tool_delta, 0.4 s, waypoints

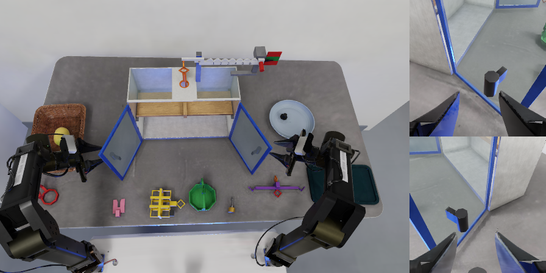R 287 835 345, -77 50 39, 45 0 89, 40. L -311 848 318, 78 51 37, 44 -1 -90, 41. Camera 1002, 4 91 42, 100 -5 0

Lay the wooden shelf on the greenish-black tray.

R501498501501501501501 L501499475512501492501
